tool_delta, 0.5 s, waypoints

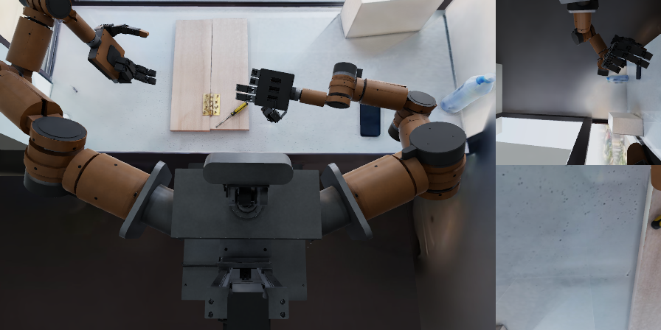R 49 1111 523, -4 97 24, 68 20 -70, 91, tips -97 -65 156, -132 -159 152, -109 -180 149, -37 -90 42, -19 -109 35. L -354 1009 666, 98 -10 17, 19 72 -67, 151, tips -95 46 167, -180 205 118, -157 230 114, -37 91 42, -19 109 35. Camera 1267, 1 97 23, 100 -1 0

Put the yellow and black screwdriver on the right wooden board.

done
